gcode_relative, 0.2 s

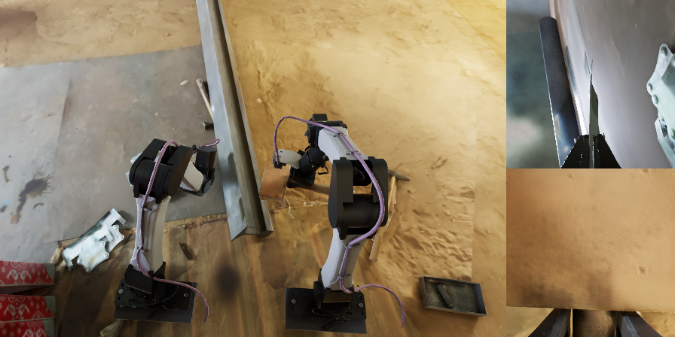R 336 -136 200, -6 39 -92, 97 -19 -15, 25. L 434 282 131, 51 82 -26, -19 -19 -96, 2. Camera -134 -44 1023, 53 3 -85, 5 -100 0

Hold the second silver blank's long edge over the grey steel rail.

T1 G91 G1 X-0.1 Y0.0 Z-0.3 A0.0 B0.0 C0.0 S0.0
T2 G91 G1 X0.1 Y0.1 Z-0.5 A-0.1 B-0.1 C0.1 S0.0
